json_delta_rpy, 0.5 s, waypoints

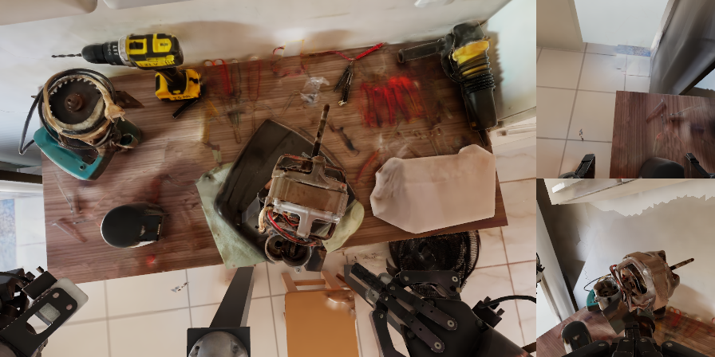R 308 62 415, 59 71 -38, 72 -68 -16, 0. L 241 529 310, 5 42 -90, 98 14 12, 87. Camera 389 170 745, 10 -1 -99, -3 -100 0

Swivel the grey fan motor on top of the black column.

{"right": {"position": {"x": 0.8, "y": 4.7, "z": 0.0}}, "left": {"position": {"x": -0.7, "y": 0.7, "z": 1.0}, "rotation": {"roll": 0.0, "pitch": -0.1, "yaw": 0.0}, "grip": 1.00}}
